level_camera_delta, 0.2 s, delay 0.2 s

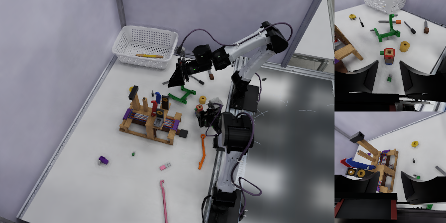R 12 884 787, -95 32 -6, 10 47 88, 60. L 171 1017 702, -44 16 88, 89 -1 45, 59. Camera 1074, -1 82 57, 100 1 0

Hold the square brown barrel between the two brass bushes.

R500500500500500500501 L499505502499501500501
